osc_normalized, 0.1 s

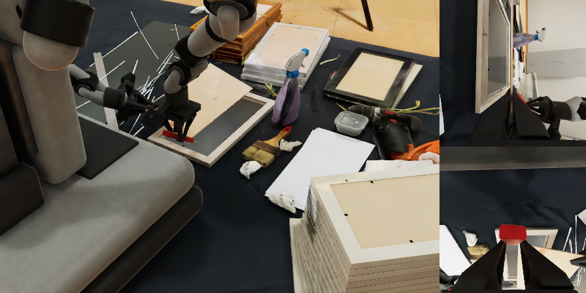R 309 -92 109, -2 -1 -100, 5 100 -1, 24. L 405 67 88, 46 -86 -22, -1 -26 97, 3. Camera -512 -727 830, 68 43 -59, 53 -85 0

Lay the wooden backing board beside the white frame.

[-0.003, -0.047, 0.005, 0.000, 0.000, 0.000, 1.00, 0.005, 0.080, -0.002, 0.000, 0.000, 0.000, 1.00]
